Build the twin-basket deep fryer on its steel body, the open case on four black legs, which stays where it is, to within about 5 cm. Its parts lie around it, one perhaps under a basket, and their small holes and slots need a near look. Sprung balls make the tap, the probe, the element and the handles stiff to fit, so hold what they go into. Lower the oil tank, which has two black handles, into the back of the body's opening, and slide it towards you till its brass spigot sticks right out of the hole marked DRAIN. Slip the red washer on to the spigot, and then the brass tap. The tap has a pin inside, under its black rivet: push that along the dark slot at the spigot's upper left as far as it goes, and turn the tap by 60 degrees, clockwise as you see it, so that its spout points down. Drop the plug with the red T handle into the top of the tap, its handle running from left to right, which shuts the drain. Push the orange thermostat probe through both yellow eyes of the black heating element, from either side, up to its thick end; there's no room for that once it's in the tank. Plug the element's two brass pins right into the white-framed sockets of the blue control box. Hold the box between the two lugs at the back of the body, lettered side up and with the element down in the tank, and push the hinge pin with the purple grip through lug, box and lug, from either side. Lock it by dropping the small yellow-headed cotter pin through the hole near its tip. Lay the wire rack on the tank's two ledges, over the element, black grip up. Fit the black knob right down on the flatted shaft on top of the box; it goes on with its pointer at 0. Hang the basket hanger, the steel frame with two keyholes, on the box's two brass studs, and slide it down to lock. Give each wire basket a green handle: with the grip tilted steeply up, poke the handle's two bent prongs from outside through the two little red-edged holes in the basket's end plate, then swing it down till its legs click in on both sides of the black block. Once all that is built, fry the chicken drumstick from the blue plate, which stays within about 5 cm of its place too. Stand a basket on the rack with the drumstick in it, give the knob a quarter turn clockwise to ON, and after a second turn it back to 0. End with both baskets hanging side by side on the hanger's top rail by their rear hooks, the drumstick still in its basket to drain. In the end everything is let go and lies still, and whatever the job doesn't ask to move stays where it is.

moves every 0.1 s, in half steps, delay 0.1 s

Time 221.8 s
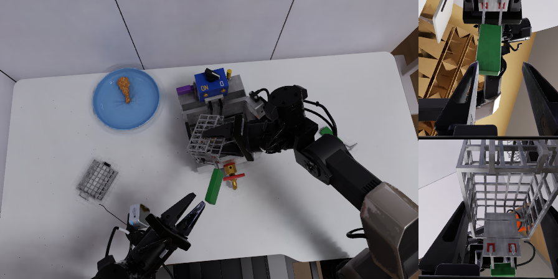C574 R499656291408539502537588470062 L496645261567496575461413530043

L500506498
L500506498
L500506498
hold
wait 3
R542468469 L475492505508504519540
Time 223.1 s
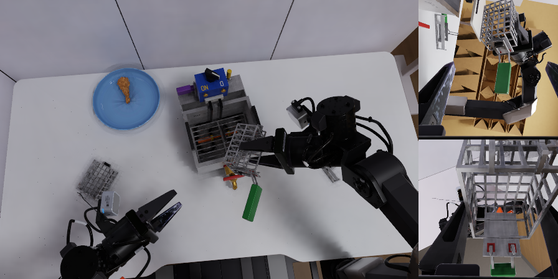C574 R525651285415551514548585480062 L481652262575516564509401513091

R621580561520518452490 L398560528523508557500
R627584550514512449490 L398560528521508557500
R633582536508508449490 L400558530521508557500
R636578525506504448490 L400558530521508557500
R641574503498498447490 L402560528521508555500
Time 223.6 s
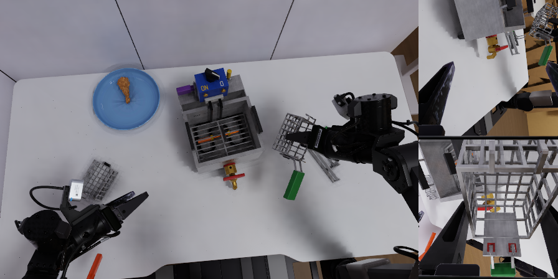C574 R556670296447579531581558490062 L458669266569541560559421485091

R642570489492494449490 L402558526521508555500
R641562471484490452490 L402560526519510557500
R640556457478486453490 L404558525519510557500
R637548438471482456490 L405560523519510555500
R632540425466478462490 L405560521521512555500
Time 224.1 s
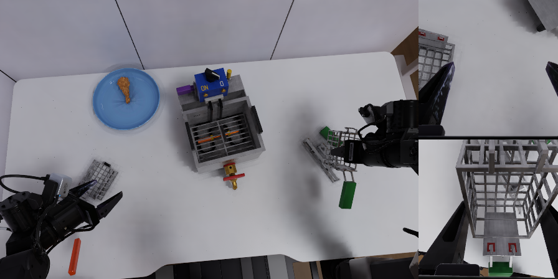C574 R591684288485597517599515502062 L436683272550559563586468461091

R626532411457474469490 L419552516516508546500
R621524402453472474490 L436546510512504536500
R611540463460478485490 L461530507507504521500
R601558529468486494490 L475520503503500510500
R575568564482494500490 L488508501
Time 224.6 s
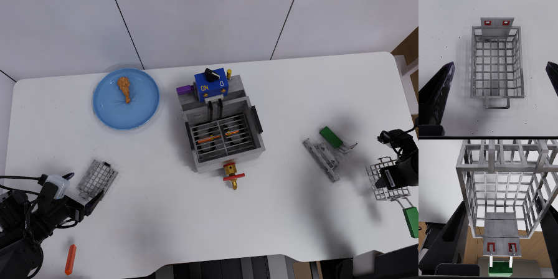C574 R619690276507599486597497526062 L422692275537564567588499453091

R547568562488502503490 L494502499
R525550541492502503490 L496500501
R515534526
R507520511
R504510502
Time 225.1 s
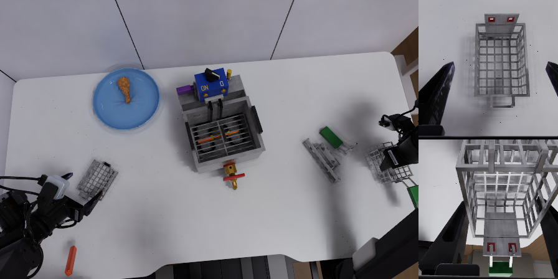C574 R625700285505598480597500525062 L422693275536564568588500453091

R502504500
hold
hold
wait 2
R502506498
R502510498
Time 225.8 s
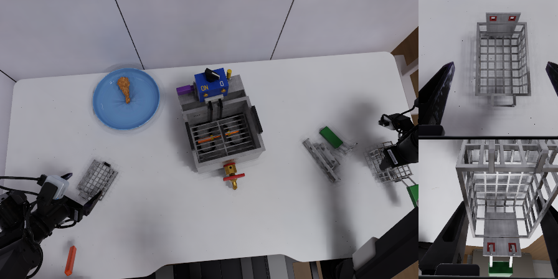C574 R626701286505598480597500525062 L421693275536564568589499453091

R500514498
R498514498
R498514498
R498514498
R498516498
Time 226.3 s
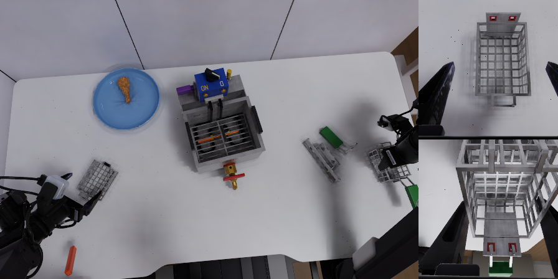C574 R626703286505598481597500525062 L421693275536564568589499453091

R498516498
R498512498
R500500500500500500490
hold
hold
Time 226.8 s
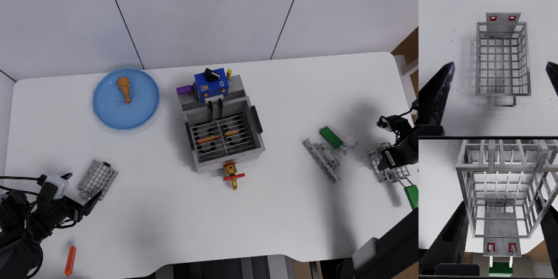C574 R626704286506598481597499525062 L421693275536564568589499453091

hold
R500502498500500500522
R500502498500500500522
R500502500500500500518
hold
R498482504
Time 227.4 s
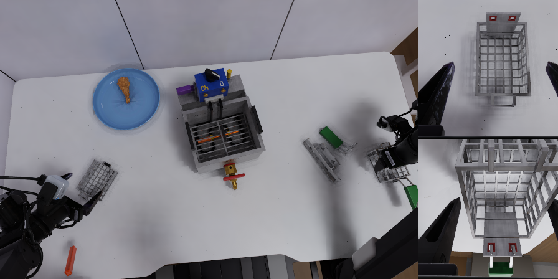C574 R626704286506598481597499525083 L421693275536564568589499453091

R497464508
R499454512
R497456512
R497462510
R497470510
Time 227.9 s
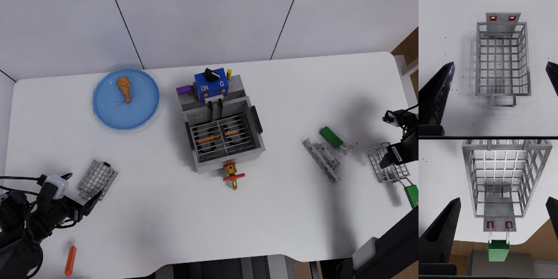C574 R626695287506598481597499525083 L421693275536564568589499453091

R497484506
R498496504
R496500500
R496500500
R496498500
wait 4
R475476505519518492510
R450454510538538487510
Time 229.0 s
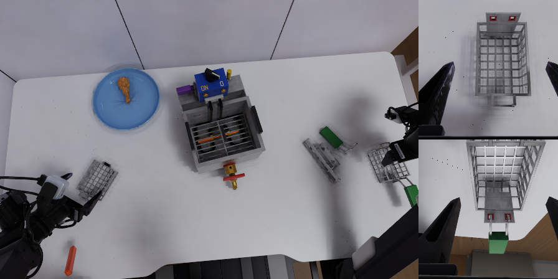C574 R625693288506598483598497518087 L421693275536564568589499453091

R434434510551540482505
R433424508553538478500
R433436506551536478500
R433448508551536480500
R431470506551536482500
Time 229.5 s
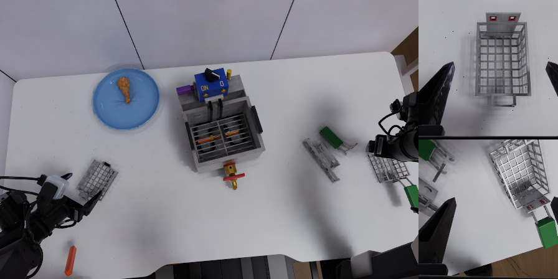C574 R610680291525595518594481471092 L421693275536564568589499453091

R429486505551536480500
R427512503547534482500
R425530505545532481500
R425550505543534481500
R423562507541532481500
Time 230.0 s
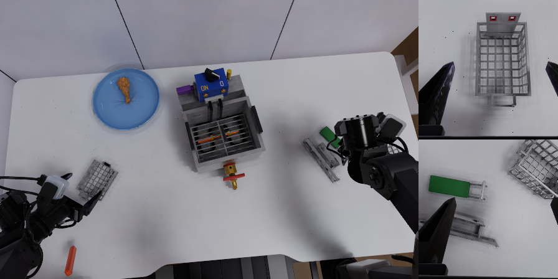C574 R596682294553574542569491428092 L421693275536564568589499453091

R435562504528524483500
R445556503518518486500
R465540504511514489500
R477528503503506490500
R490516503
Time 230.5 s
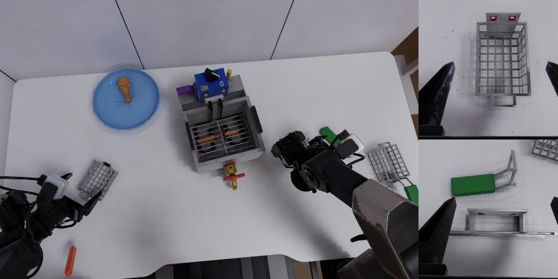C574 R585692294568559543554500416092 L421693275536564568589499453091

R496506501
hold
hold
hold
R505524507 L509518509500500500488
R511548509 L518536520500502500488
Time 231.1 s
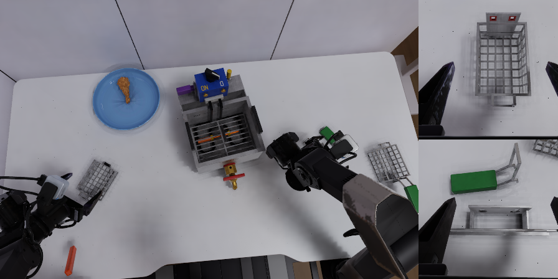C574 R584694295568559545554501416092 L421693276535564569589501454087

R514552504 L526546519498504500493
R514544500 L526544519
R508528501 L522532517
R504518499 L518526514
R502510498 L511516509
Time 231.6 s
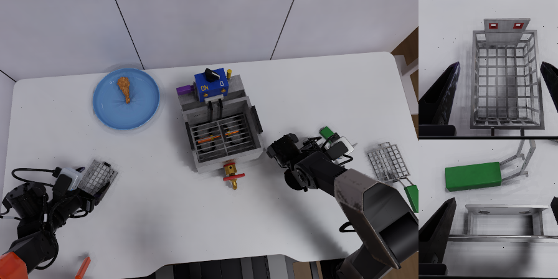C574 R586702296568558544554501416092 L425701282535564568588501453080

R502506500 L509512505
L506506503
L506504499
R502502500500498500460 L504502499498500500460
R502502500500498500460 L502502498498500500460
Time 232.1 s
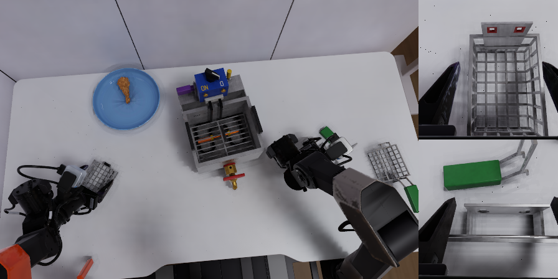C574 R586703296568558544555500416078 L426702282536564568588501453066

R502500498500500500460 L502500498500502500460
R502500498500500500460 L502500498500502500460
R502500500500500500460 L502502500500500498460
R502500500500500500460 L502500500500500498460
R500500500
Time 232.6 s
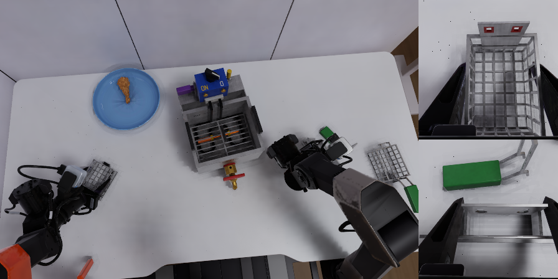C574 R587703296568558544554500416076 L426702282536564568588500453062

hold
R500480500 L500480500
R500460500 L500460500
R498446502 L500446500
R497440506 L497434510506500503490
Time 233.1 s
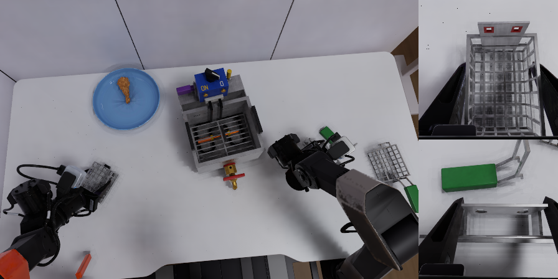C574 R587698295569559543555498416076 L427699281537566565588497453062

R498460504 L495456509506500503490
R498480504 L495476507506500503490
R498492502 L496492503
R498496502 L496494503
R498496502 L495494505
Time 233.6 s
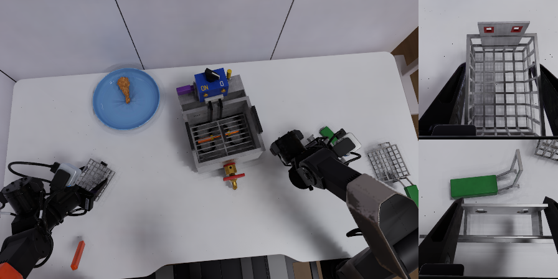C574 R587694296568558544555499416076 L427694281537565566588498452062

L495494505
L498494504
L498496502
hold
hold
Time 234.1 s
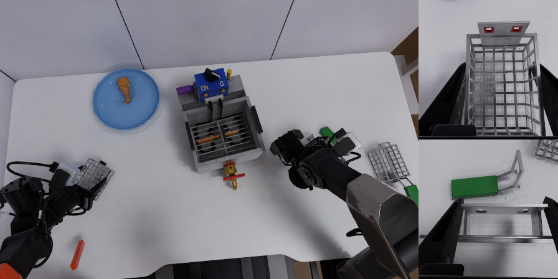C574 R587693296568558544555500416076 L427693282537565567588499452062

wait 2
R504460454
R507420410
R485388406504486502490
R461378421505474505490
R417392474507454505490
R381410520505436505490
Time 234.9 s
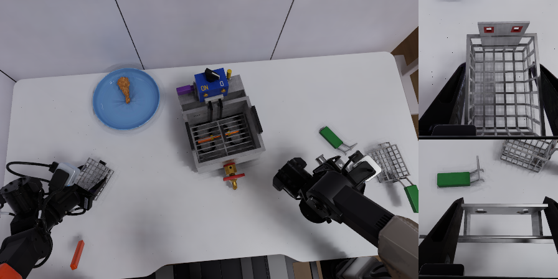C574 R581670278562558553566498425076 L427693282537565567588499452062

R361426546505432505490
R361434551505434505490
R362438554505436507490
R364440554503436506490
R366438554503438504490
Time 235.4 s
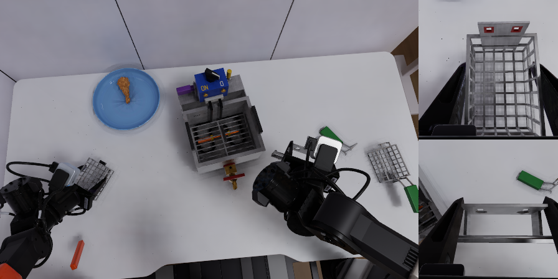C574 R548653291520558579597498477076 L427693282537565567588499452062

R368438554503440506490
R367460564503444504490
R368482577503450504490
R384538589500470500490
R400580597498486500490
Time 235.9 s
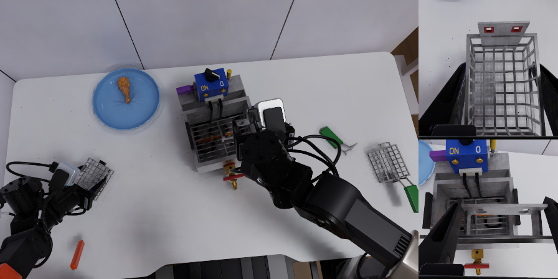C574 R517642306479554582597503523076 L427693282537565567588499452062

R426598582497496496490
R446592566497500496490
R465562542
R478534528
R488514515
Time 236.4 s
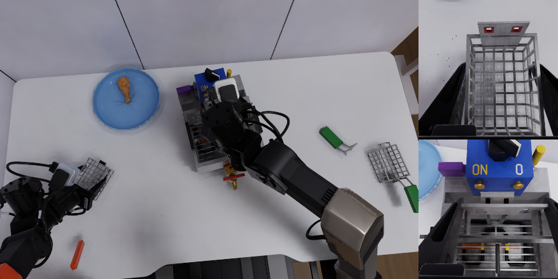C574 R505659319479556580597501525076 L427693282537565567588499452062

R493506507
R496502503
hold
hold
R497496510
R496494518504498500490
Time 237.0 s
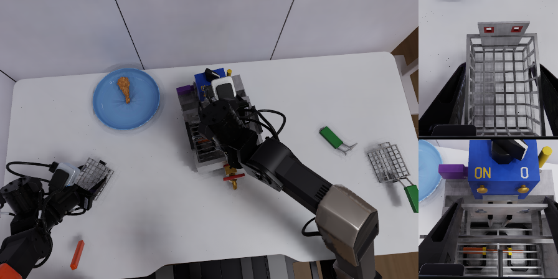C574 R504660320479556580597501525076 L427693282537565567588499452062

R495496522
R496500520
R497502512
R500506504
R500506500
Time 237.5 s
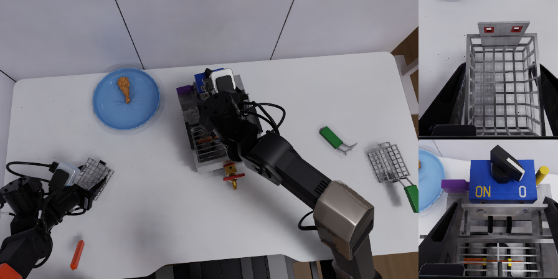C574 R504658324478554581597501526076 L427693282537565567588499452062

R500504500
R500504500
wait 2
R502504500498500498490
R504508502
R502504502
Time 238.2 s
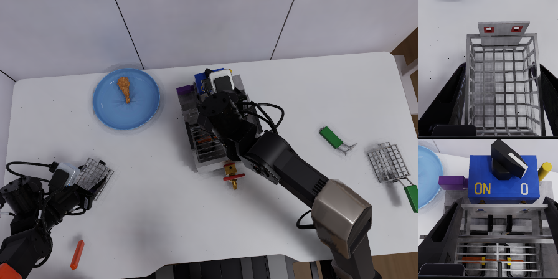C574 R504659324478555581597500526076 L427693282537565567588499452062

hold
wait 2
R498500502
R498500504
R497500506
R497498508
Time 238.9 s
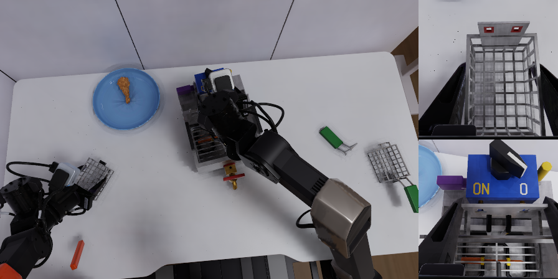C574 R504659324478555581597500526076 L427693282537565567588499452062

R499500510
R499500512
R499500508
hold
hold
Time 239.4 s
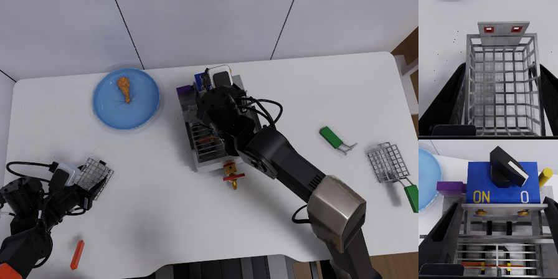C574 R503660326479555580597500526076 L427693282537565567588499452062

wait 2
R500502500
R500506500
R500510500
R500510500
R500510500
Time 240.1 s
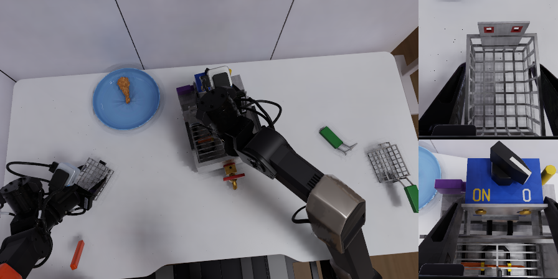C574 R503662326479556580597500526076 L427693282537565567588499452062

R500508500
R500504500
hold
hold
hold
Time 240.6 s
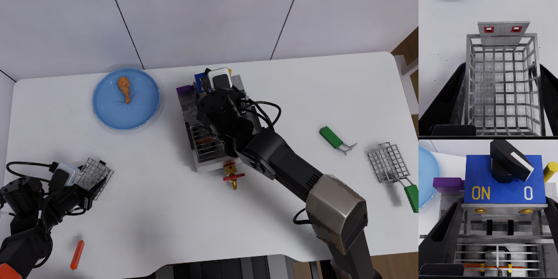C574 R503662326479555581597500526076 L427693282537565567588499452062

hold
hold
R500502500500502500514
R500502500500502500514
R500500500500500500511
hold
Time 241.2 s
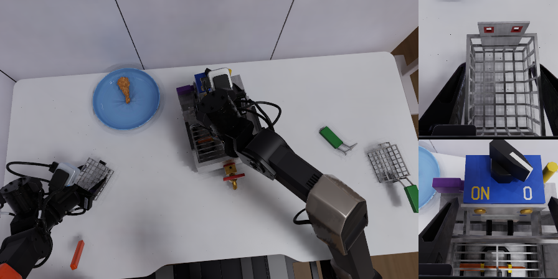C574 R503662326479555581597500525088 L427693282537565567588499452062

hold
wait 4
R504478482
R508456465
R527432441500500502466
R545418425502500502466
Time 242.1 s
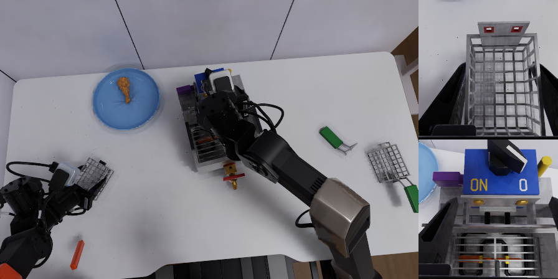C574 R505658321480556580597500525075 L427693282537565567588499452062

R579422411500498500480
R602430404494496499500
R627478431481490492500
R639520467471484488500
R650560496464486481500
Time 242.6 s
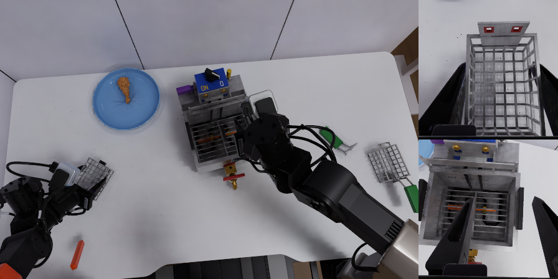C574 R528651304475567570593498535055 L427693282537565567588499452062

R648582508459488477500
R643588514459490477500
R641592515457490477500
R637598515455490476500
R637600517455490476500
